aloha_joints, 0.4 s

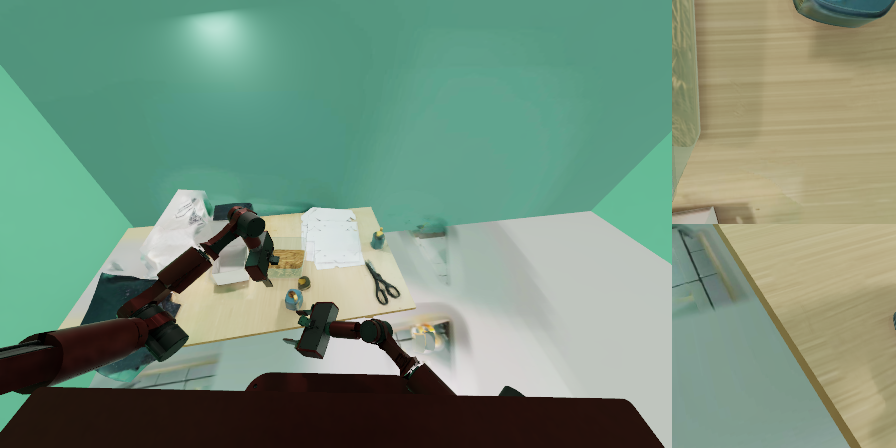R joints 119 -96 -131 -56 64 41 -62, 424 135 85, 25 81 -52, 96 -29 0, 92. L joints -124 -89 129 -76 -28 96 48, 594 240 150, 0 -16 -99, -100 -4 1, 91. Torso joints 270. Base. Camera 95 0 875, 73 0 -68, 1 -100 1
[-2.156, -1.558, 2.254, -1.328, -0.497, 1.681, 0.837, 0.99, 2.081, -1.680, -2.293, -0.971, 1.116, 0.710, -1.082, 1.00, 0.270, 0.000, 0.000, 0.000]

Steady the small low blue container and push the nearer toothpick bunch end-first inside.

[-2.156, -1.559, 2.254, -1.328, -0.497, 1.681, 0.837, 0.99, 2.081, -1.681, -2.293, -0.971, 1.115, 0.709, -1.081, 1.00, 0.270, 0.018, -0.006, -0.007]
